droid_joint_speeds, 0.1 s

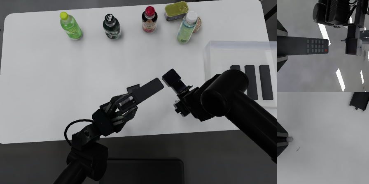R joints -47 -33 63 -84 -78 76 -25, 416 -151 46, 10 8 -99, 64 -77 0, 10. L joints -2 18 -38 -74 -139 58 42, 386 40 279, 46 -68 57, 82 57 0, 38. Camera 304 1 853, 20 2 -98, 1 -100 -2

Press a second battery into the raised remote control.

[-0.74, -0.63, 0.39, -0.91, 0.55, 0.25, 1.31, 1.00, 0.00, 0.00, 0.00, 0.00, 0.00, 0.00, 0.00, 0.79]
